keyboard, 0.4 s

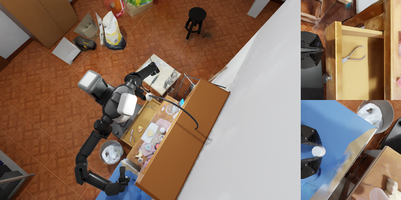R -225 1502 -273, 1 100 1, 100 -1 4, 23. L -64 1632 548, 52 77 -36, -57 0 -82, 0. Camera 1705, 0 95 32, 100 0 0

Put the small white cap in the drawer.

R> d10 w51 i1 q7 x17
